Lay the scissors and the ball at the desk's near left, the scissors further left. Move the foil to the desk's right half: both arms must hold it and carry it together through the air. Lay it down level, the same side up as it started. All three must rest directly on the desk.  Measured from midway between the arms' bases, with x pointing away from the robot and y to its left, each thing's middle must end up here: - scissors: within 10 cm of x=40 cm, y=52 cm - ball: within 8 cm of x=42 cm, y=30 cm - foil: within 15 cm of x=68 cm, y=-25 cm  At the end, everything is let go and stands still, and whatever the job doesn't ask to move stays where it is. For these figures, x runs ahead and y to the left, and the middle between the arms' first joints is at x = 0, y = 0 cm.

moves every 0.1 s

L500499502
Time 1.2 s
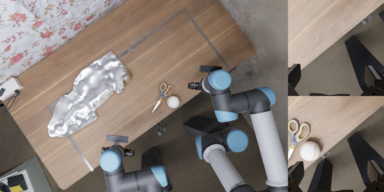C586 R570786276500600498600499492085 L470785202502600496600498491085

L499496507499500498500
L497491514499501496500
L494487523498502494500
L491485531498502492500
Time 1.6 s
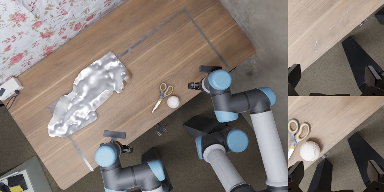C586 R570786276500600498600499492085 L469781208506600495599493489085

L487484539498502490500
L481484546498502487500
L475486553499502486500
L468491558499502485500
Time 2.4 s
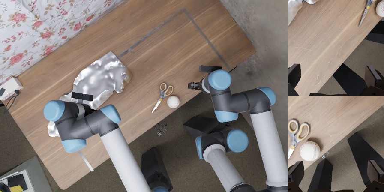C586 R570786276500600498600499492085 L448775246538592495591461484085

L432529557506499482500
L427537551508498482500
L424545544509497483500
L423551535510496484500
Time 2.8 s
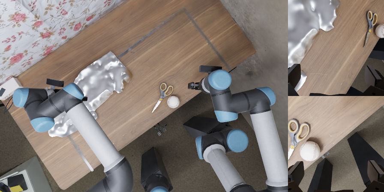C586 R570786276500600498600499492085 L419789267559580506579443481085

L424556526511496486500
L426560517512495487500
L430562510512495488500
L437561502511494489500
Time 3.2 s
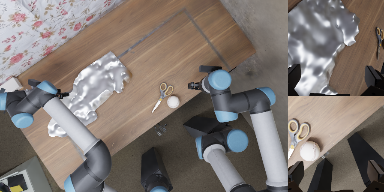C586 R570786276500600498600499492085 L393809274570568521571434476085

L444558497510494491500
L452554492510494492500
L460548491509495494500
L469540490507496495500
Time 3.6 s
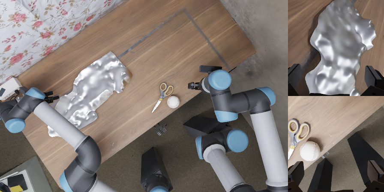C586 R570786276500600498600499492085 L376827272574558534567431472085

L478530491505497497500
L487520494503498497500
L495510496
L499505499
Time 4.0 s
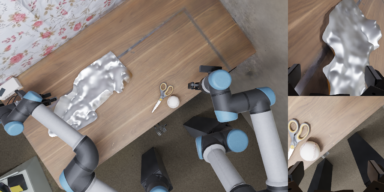C586 R570786276500600498600499492085 L372832270575555538566431471085

L500503498
L500502499
L500502499
L500502499
hold
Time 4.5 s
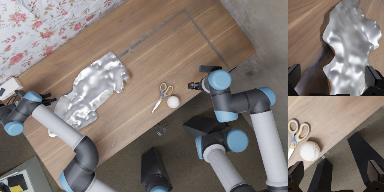C586 R570786276500600498600499492085 L372833270575555538566430471085

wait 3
R499500502
R495501507502501499500
R489503514504502499500
R481504522506503498500
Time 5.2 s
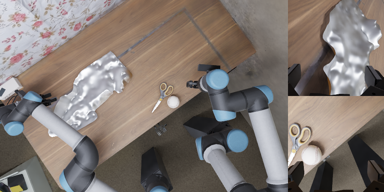C586 R567786279501600501600499491085 L372833270575555538566430471085

R473506528507504498500
R463508533509505498500
R453511535511506499500
R443513536513506501500
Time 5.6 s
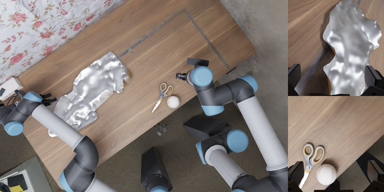C586 R554790291504599512599498484085 L372833270575555538565430471085

R434515534514507502500
R424518530515508504500
R414522523516509506500
R406525514516509510500
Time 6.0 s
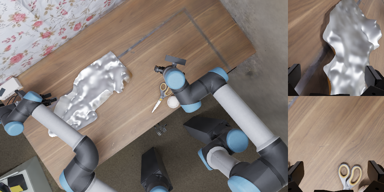C586 R526796301500595531596508475085 L372833270575555538565430471085

R400528503516509512500
R397531491515509515500
R396535477514509517500
R398537464512509520500
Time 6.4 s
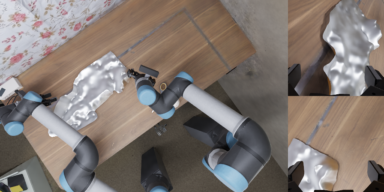C586 R490808298487586549589531468085 L372833270575555538565430471085

R402538452510508521500
R409539442508507522500
R418540434506507523500
R428541428504506524500
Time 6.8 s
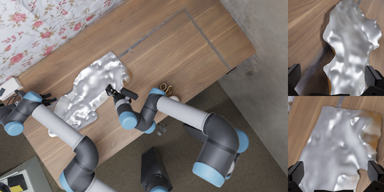C586 R461819280472577558576554465085 L372833270575555538565430471085

R439540425502505524500
R451538425500504522500
R461535428499504520500
R471531433498503518500
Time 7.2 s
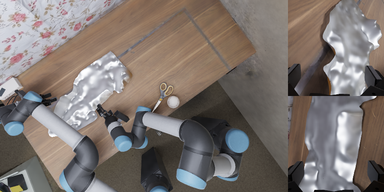C586 R442833254455565561556574462085 L372833270575555538565430471085

R479528441498502516500
R486523451497501513500
R490518464498501510500
R495511478498501506500
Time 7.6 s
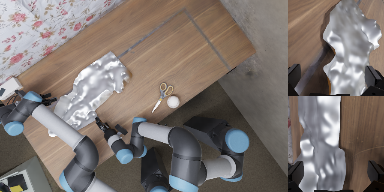C586 R436842235445558560540582458085 L372833270575555538565430471085

R498505490
R499502497
R499501498
R500501498
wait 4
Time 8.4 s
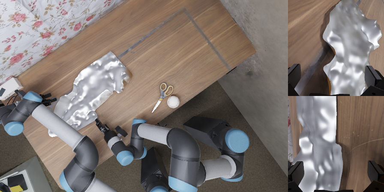C586 R435842234445558560539582457085 L372833270575555538565430471085

R498506501500500500460 L502504498500500500460
R496511503500500500460 L504508497500500500460
R496511503500500500460 L504508497500500501460
R496509504500500500461 L503505498500500501475
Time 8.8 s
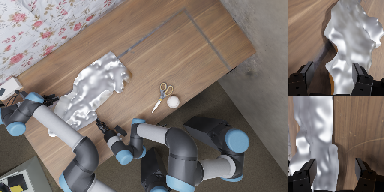C586 R434845234445558560539582458047 L373836269575555538566430471047

R495508505500500500476 L504503498500500501490
R494509506500500500486 L505504497
R494508506 L505502498
R495507506 L505502498
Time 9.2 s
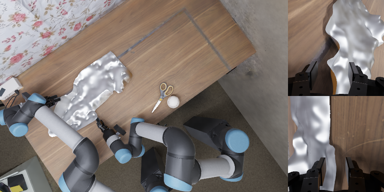C586 R433848235445558560539582458028 L374839268575555538566430471042

R496507506 L504501499
R497505505 L503500499
R497503505 L503498500
R496501506 L504498500
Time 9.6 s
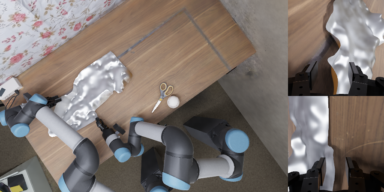C586 R432850236445558560539582458028 L375841267575555538566430471042

R496501506 L504499500
R496502506 L504499500
R496502505 L504499500
R497502506 L504498500
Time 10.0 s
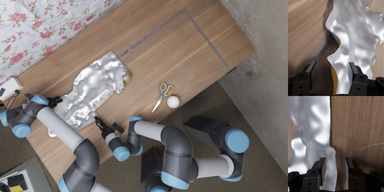C586 R430850237445558560539582458028 L376842266575555538566430471042

R497501505 L503498501
R498502505 L503497501
R497502504 L503497501
R498502504 L503497501
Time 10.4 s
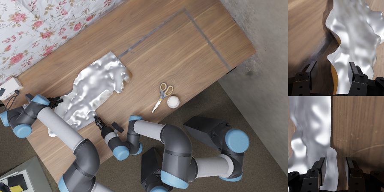C586 R430850238445558560539582458028 L377843266575555538566430471042

R497501504 L503497501
R498501505 L503497501
R498501505 L503497501
R498502504 L503497501
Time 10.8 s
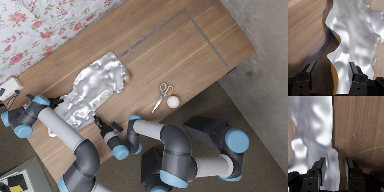C586 R429850239445558560539582458028 L377843266575555538566430471042

R498502504 L503497501
R498502504 L503497501
R498501505 L503497501
R497501504 L503497501
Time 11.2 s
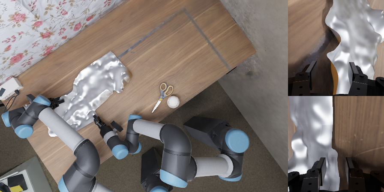C586 R428850240445557560539582458028 L378844265575555538566430471042

R498501504 L503496502
R499502503 L502496502
R500501502 L501495502
R500501502 L501496501
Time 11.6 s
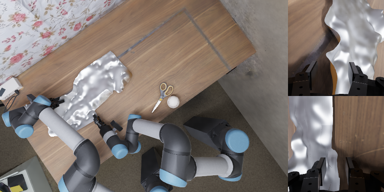C586 R428851240445558560539582458028 L378844266575555538566430471042

L501496501
L501497501
L500498501
hold
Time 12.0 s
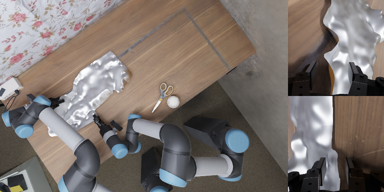C586 R428851241445558560539582458028 L378843266575555538566431471042

hold
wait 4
R500500500500500500472 L500500500500500500460
R500500500500500500472 L500500500500500500460
R500500500500500500474 L500500500500500500460
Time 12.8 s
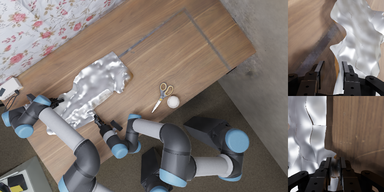C586 R428851241445558560539582458011 L378843266574555538566431471017

R500500500500500500489 L500500500500500500476
R500500500500500500490 L500500500500500500490
R500500500500500500490 L500500500500500500491
L500500500500500500491
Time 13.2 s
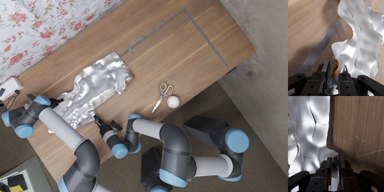C586 R428851241445558560539582458009 L378843266574555538566431471010

hold
hold
hold
hold
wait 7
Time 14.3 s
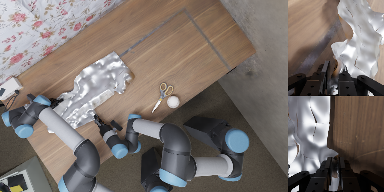C586 R428851241445558560539582458009 L378843266574555538566431471010

R500494500 L500494500
R500488500 L500488500
R500485500 L500485500
R500484500 L500484500
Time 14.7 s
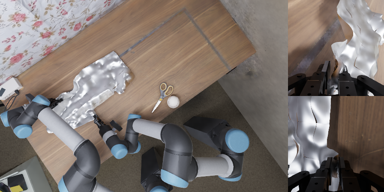C586 R428847241445558560539582458009 L378840266575555537566430471010

R501483500 L500484500
R501481500 L500482500
R501481500 L500482500
R501481500 L500482500
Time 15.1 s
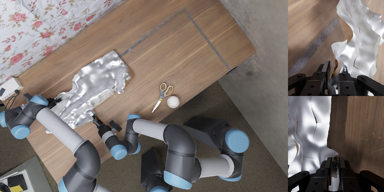C586 R428843241445558560539582458009 L379835266575555537566430471010

R501481500 L500482501
R501481500 L500483501
R501481500 L500482500
R501480500 L500482500
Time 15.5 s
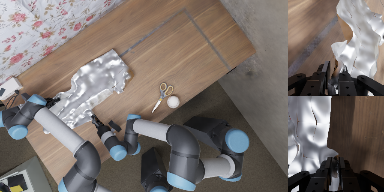C586 R427837241445558560539582457009 L379829266575555537566430471010

R502481499 L500482500
R502487499 L499489500
R502494499 L499495500
R501498500
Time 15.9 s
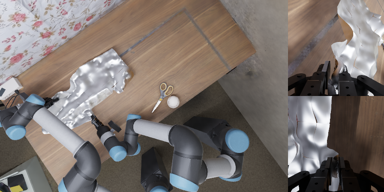C586 R428832241445558560539582457009 L379824266574555537566431471010

R501498499
R501498499
R501498499
hold
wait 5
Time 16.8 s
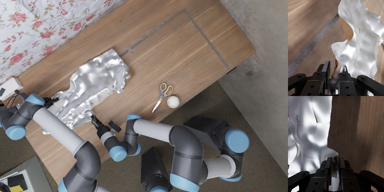C586 R428832241445558560539582457009 L378824266574555538566431471010

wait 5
R504498504 L504498503
R509496508 L508496506500499500491
R512495511500499500491 L511494508
R509496509 L509494506
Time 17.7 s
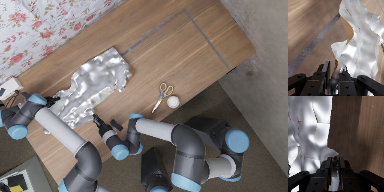C586 R431831243445558560539582458009 L381824268574555538566430472010

R508497509 L509494507500499500491
R509496510500499501491 L510494508
R512496512 L513492510
R512495513500498500491 L513492510500499500491
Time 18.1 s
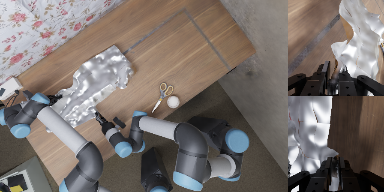C586 R434830245444558559539582458009 L383823270574555539566430473010

R512496513 L513492510
R512496513 L513492510500498500491
R509497510500499501491 L510493507
R509497510 L510494507
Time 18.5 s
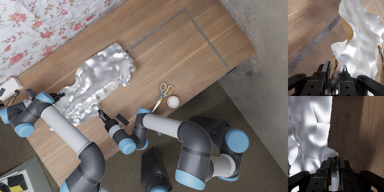C586 R438829249443558558541582459009 L387822273573555540566430474010

R509498511 L510495508501499501491
R512499513500499500491 L513495510
R512499513 L513494510501498501491
R512499513501498500491 L513494510
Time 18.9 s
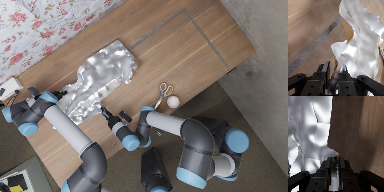C586 R442829253442558557541582459009 L391822275572555542567430475010

R512498513 L514495510
R512499514500498500491 L514495510500499500491
R511499512 L513495509
R511499512 L512495509
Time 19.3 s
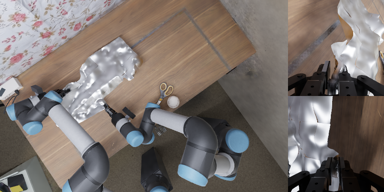C586 R447828257441558556542581460009 L395822278572555542567430476009

R512499512500499501491 L512495509500499500491
R513499514 L513496510
R513499514501498501491 L514495510500498500491
R512499513 L514496510
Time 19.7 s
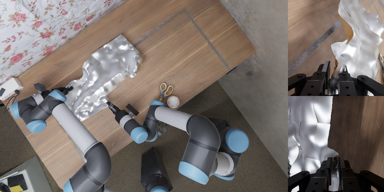C586 R451828261440557556542582461009 L399822282571555543568430477009

R512499513500498500491 L514495509500498500491
R512499513 L513496510
R511499512 L513495509500498501491
R511499512501499500491 L513496509
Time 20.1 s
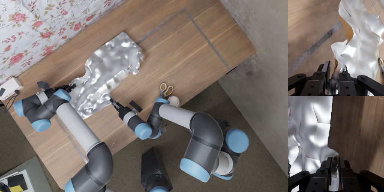C586 R455828264439558554543582461009 L403822285570555545568430479009

R511499512 L513495508
R513499513500498500491 L513496509501499500491
R512500513 L514495510
R513499513 L514496510
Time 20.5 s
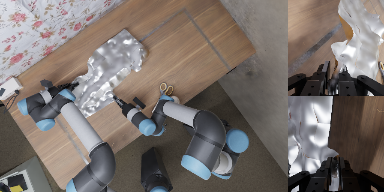C586 R459828268438558553544581462009 L406822287570555546569430479009

R512499513501499501491 L514495510500499500491
R513499513 L514496509
R511500512500498501491 L513495508500498500491
R511500512 L513496508
